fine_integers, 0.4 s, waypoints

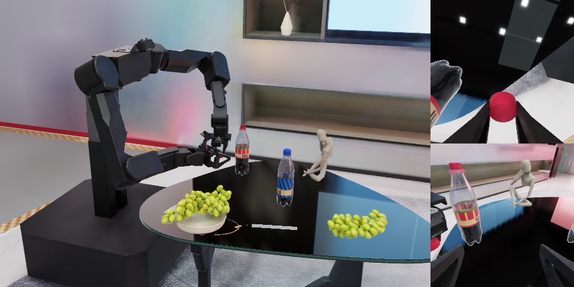R 375 112 155, 65 75 -14, 76 -65 0, 89. L 306 272 90, 1 0 -100, -97 -26 -1, 28. Camera 996 -1664 893, -32 88 -34, 94 35 0
37464,11170,15451,-18459,-8446,-16044,8920,30645,27173,8997,-24885,19100,-62,2831

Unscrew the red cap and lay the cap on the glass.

37656,10845,15189,-18550,-8423,-16000,9010,30676,27401,1715,-24939,18944,80,1851
